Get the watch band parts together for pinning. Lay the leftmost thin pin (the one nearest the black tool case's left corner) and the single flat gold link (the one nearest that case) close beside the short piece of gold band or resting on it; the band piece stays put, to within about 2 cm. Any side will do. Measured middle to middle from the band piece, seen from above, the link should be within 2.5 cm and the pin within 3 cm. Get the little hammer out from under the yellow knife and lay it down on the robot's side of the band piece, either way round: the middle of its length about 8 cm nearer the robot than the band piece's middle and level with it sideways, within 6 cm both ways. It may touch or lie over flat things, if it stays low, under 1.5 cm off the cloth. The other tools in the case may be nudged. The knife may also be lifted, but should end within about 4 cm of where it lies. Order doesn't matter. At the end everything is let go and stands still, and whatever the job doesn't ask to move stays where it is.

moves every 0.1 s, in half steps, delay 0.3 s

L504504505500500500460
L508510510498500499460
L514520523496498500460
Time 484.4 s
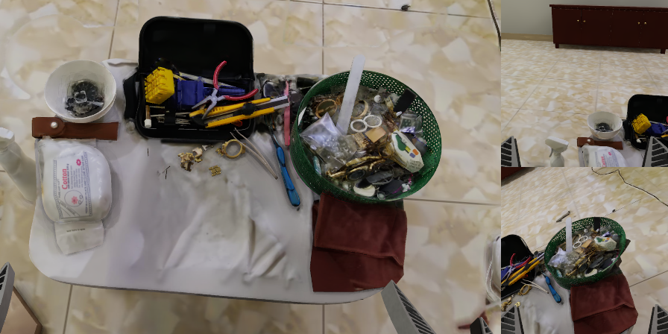C568 R563654270495563578589537475119e546620133 L432641277494536593600498507119e437610112

L523530532493498500460
L531536542493498500460
L532540547493496500471
L526532542493496500486
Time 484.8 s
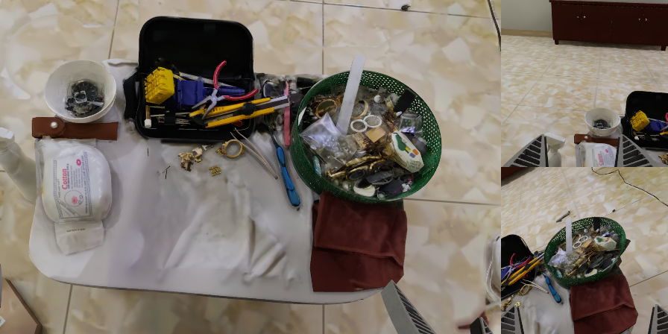C568 R563654270495563578589537475119e546620133 L435644279494538592600497507054e438614116

L526532542493498500495
L529536545491498499500
L530538546491496499500
L529536548491496499500
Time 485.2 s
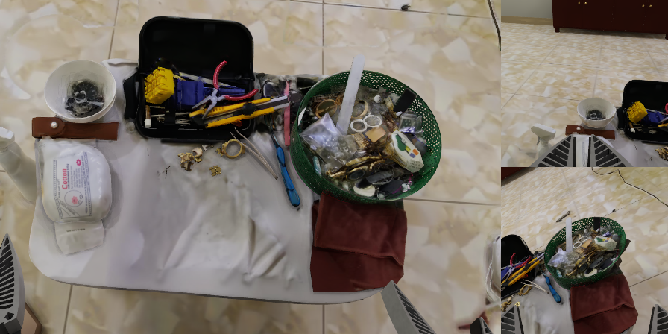C568 R563654270495563578589537475119e546620133 L442652287493544590600498509012e439623128

L531540549491498499500
L530538546491498499500
L533538546490496501500
L534540548490496501500
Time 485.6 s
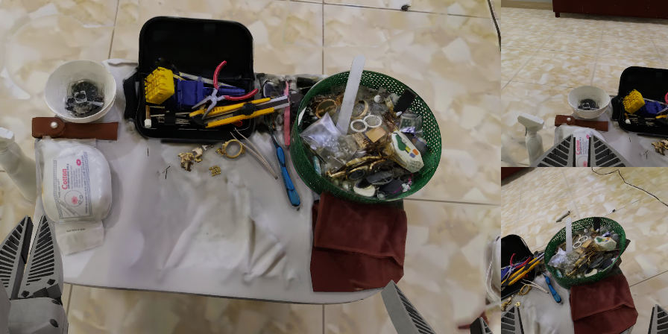C568 R563654270495563578589537475119e546620133 L448661296492550586599498511012e443630141

L532540547489498498500
L530540546489498498500e512512573
L532540547489496498500e511508574
L533538546489498498500
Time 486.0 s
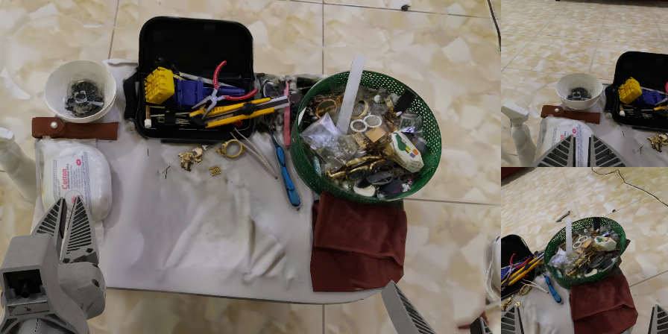C568 R563654270495563578589537475119e546620133 L455670304490556582599499513012e448634155

L536540545489498498500
L538544546487498499500
L533540546487498499500e510496576
L530536546488498497500e501494575
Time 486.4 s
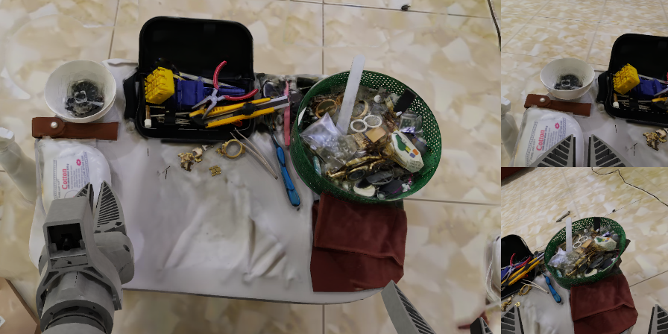C568 R563654270495563578589537475119e546620133 L461679312489563577599499515012e451636169

L524534542489498498500
L523530535491498499500
L520518526
L516512524497500498500e486494538
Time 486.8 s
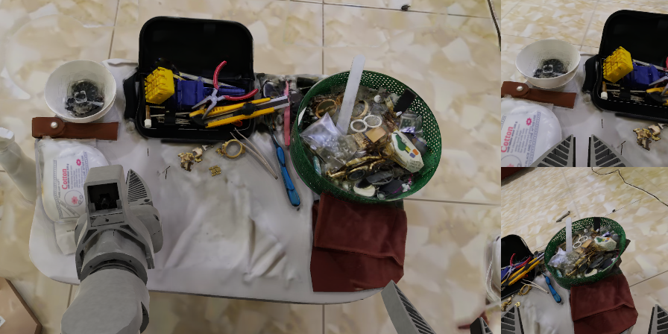C568 R563654270495563578589537475119e546620133 L468689320489570570599499517012e454635182

L511514521494500499500e479494539
L501508522
L506506518497498501500
L506506513
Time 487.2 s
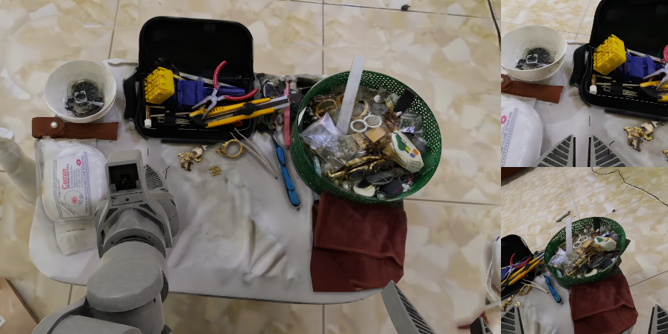C568 R563654270495563578589537475119e546620133 L472694324489574566599499517012e455633190

L509504512e479496523
L502500508e473498518
L489500510499500502500
L498502511
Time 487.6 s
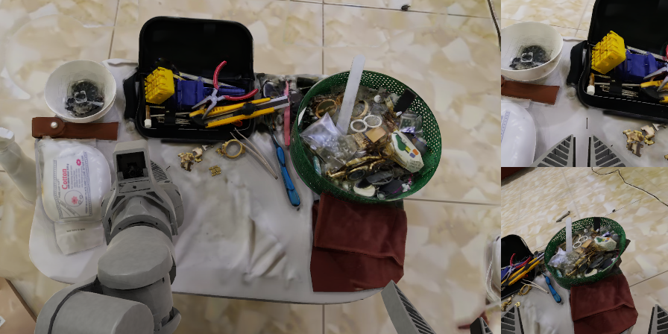C568 R563654270495563578589537475119e546620133 L474697327489576564598499518012e454632195

L504506509497500501500
L506504506
L503498507e485496514
L500498504e482498510
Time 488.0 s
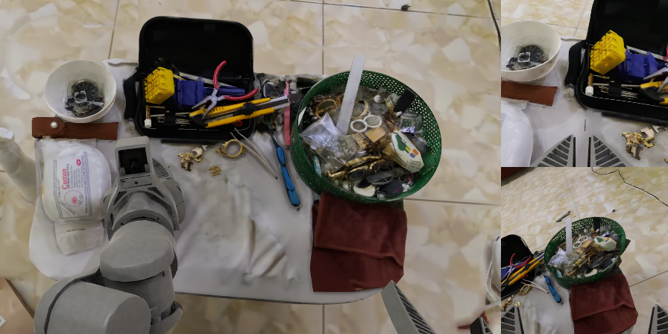C568 R563654270495563578589537475119e546620133 L473698328489576564598500517012e451631198

L491496507
L498496503
L501496503
hold
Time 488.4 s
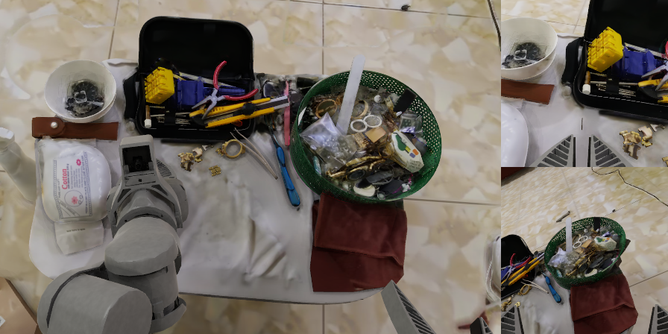C568 R563654270495563578589537475119e546620133 L474698328489577563598500518012e449631200

hold
hold
hold
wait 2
L501502503
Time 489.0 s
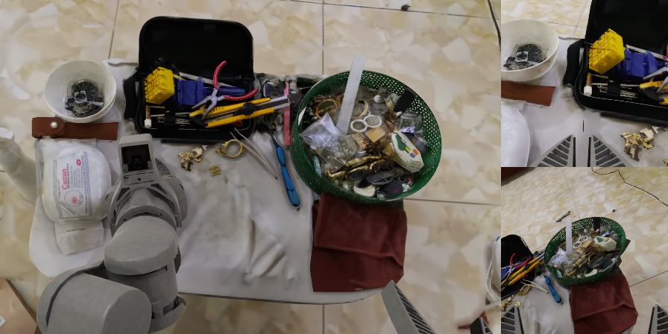C568 R563654270495563578589537475119e546620133 L474698329488577563598500518012e449631200

L499504506
L499512513
L498516520
L496518526498502499500e476488532
L493520531e472486535
L487512522
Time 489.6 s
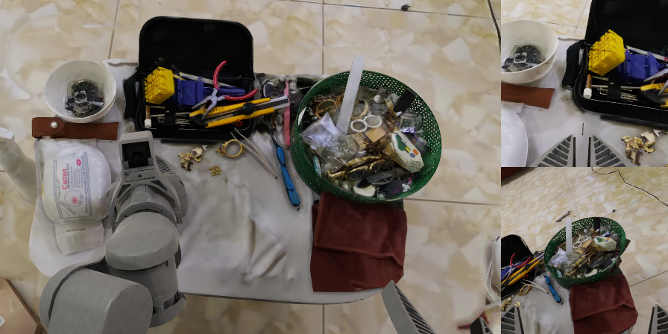C568 R563654270495563578589537475119e546620133 L474699331488577563598500518012e448630202

L494510517
L500514516500502500500
L499512518
L496508514
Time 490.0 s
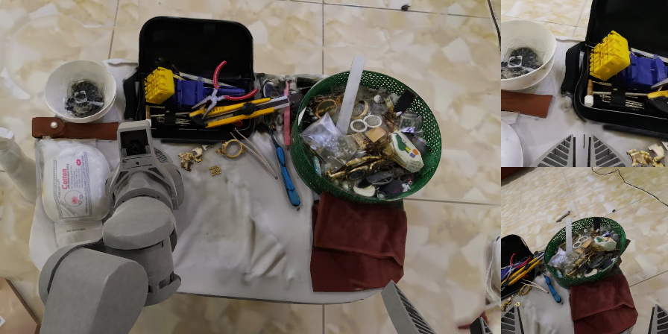C568 R563654270495563578589537475119e546620133 L472702335489577563598500517012e445628207

L498508511e483494513
L498510508e482494510
L488510509502502501500
L493510508
